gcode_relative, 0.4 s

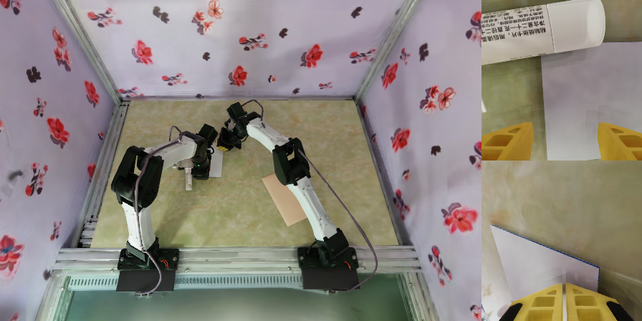R 460 79 13, -1 63 -77, -6 -77 -63, 0. L 335 137 35, 14 0 -99, 99 -4 14, 43. Camera -175 -1 960, 51 -1 -86, -1 -100 0

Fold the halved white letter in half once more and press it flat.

T1 G91 G1 X0.0 Y0.0 Z-0.8
T2 G91 G1 X0.4 Y-0.2 Z-6.2 A0.0 B0.0 C0.0 S44.1
